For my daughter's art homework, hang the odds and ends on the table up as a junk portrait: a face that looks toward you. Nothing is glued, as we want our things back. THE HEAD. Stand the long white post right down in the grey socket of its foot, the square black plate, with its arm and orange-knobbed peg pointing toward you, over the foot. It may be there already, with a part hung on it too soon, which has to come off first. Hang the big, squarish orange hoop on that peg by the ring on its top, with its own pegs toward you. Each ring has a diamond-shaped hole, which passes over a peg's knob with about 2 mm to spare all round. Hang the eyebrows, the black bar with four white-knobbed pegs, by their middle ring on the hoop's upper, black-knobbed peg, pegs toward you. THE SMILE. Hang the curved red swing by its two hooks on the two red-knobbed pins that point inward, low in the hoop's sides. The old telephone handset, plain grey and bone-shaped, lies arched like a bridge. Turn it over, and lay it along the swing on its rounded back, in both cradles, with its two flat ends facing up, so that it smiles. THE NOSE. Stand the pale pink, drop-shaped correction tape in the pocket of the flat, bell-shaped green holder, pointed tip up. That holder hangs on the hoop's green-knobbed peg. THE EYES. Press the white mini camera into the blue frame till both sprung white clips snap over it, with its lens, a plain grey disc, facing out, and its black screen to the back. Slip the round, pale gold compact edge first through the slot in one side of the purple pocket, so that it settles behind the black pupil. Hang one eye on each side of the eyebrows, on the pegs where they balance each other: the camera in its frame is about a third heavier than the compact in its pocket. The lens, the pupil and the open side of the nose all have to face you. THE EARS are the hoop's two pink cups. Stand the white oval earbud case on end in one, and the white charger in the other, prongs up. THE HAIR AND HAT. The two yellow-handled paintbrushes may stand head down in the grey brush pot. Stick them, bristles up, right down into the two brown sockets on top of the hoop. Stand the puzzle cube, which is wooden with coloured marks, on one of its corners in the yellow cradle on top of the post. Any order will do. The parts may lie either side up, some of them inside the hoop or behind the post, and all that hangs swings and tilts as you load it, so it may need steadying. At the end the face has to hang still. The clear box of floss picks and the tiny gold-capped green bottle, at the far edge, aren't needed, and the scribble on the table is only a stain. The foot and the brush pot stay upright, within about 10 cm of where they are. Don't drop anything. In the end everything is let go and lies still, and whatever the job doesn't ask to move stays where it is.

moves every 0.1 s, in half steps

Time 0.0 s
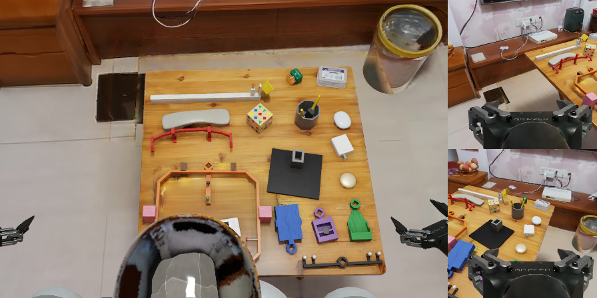C564 R604772345470557577592495539102e580745212 L376772345531556577592502462102e399745213

R480514499494502499483
R460526499486506498483
R439534498481506496488
R433536497481506496500
R431536497481506496500
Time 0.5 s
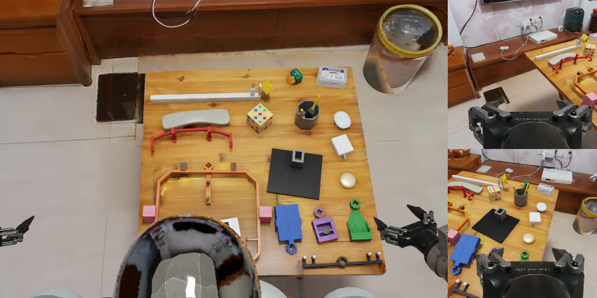C564 R594780344477568570594498533086e580742211 L376772345531556577592502462102e399745213

R431534497481506496500e580404465
R429534499481504496500e660318471
R427556481471502494500e686296516
R441546477477500497500e625362532
R441544477479500497500e596404558
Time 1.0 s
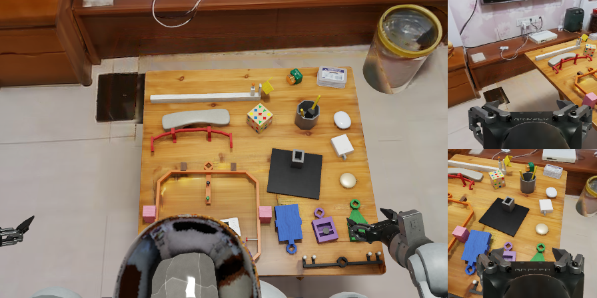C564 R581787345483578561596500526086e606714212 L376772345531556577592502462102e399745213

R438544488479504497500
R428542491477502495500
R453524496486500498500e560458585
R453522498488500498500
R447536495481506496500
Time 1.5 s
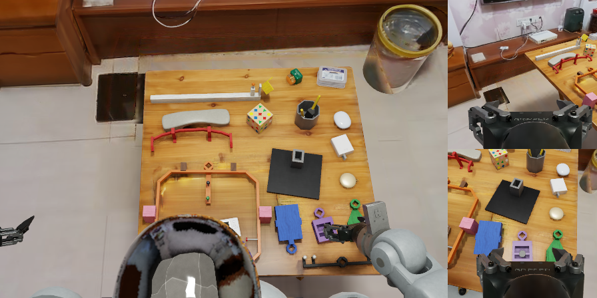C564 R568797343489587548598501520086e622705233 L376772345531556577592502462102e399745213

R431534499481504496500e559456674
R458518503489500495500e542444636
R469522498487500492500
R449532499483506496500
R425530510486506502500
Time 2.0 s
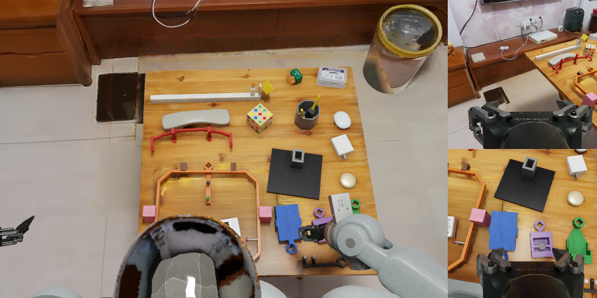C564 R555805341494594534599500516086e626713255 L376772345531556577592502462102e399745213

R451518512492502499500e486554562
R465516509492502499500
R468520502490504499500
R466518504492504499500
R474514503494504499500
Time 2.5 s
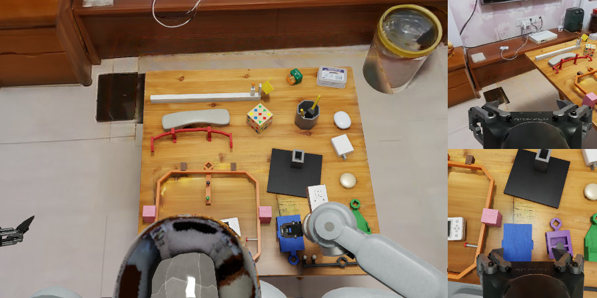C564 R547809342497596526599500512086e621726267 L376772345531556577592502462102e399745213

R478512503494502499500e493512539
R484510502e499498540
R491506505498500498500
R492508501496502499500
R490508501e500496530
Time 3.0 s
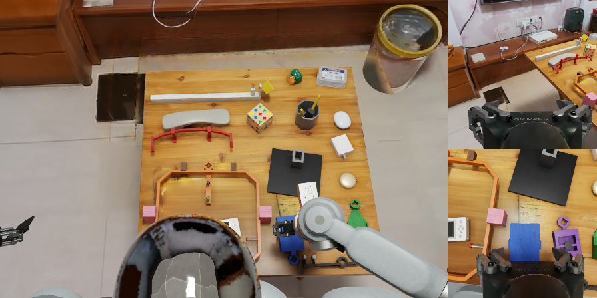C564 R543812342497597523599500511086e619728274 L376772345531556577592502462102e399745213

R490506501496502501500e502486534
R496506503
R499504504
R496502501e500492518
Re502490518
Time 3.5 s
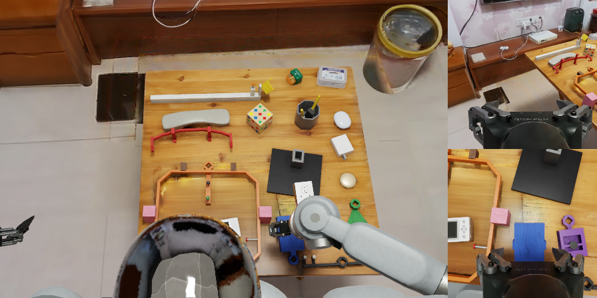C564 R541813342497598521599500510086e620727279 L376772345531556577592502462102e399745213

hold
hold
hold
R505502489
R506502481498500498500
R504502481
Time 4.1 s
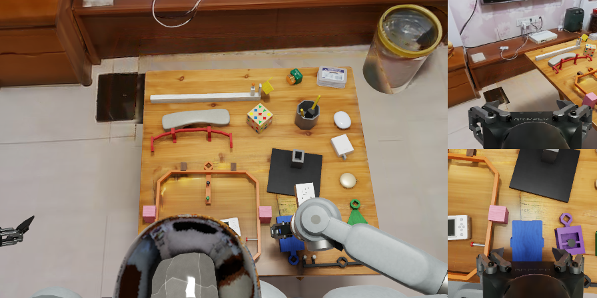C564 R542813340498598521599500510086e621725279 L376772345531556577592502462102e399745213

R500500484e512472513
R504502481e514466514
R504498487
R502498488
R501498490
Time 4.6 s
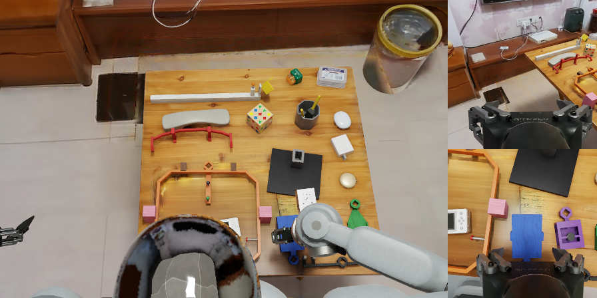C564 R543813337498598520599499510086e623720280 L376772345531556577592502462102e399745213

R502500486e507482505
R500502484e507480509
R501498494
hold
hold
